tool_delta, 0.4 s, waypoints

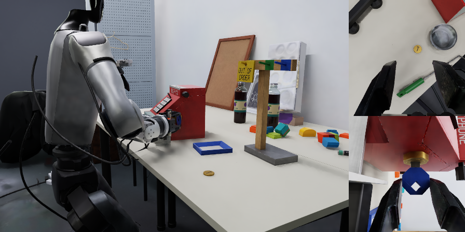R 12 180 858, 56 1 83, 1 -100 1, 34. L -206 107 1154, 54 82 -17, -27 -2 -96, 48. Camera 259, 0 19 98, 100 1 0

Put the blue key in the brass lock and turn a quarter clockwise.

R500500500500500499466 L500500500500500500501
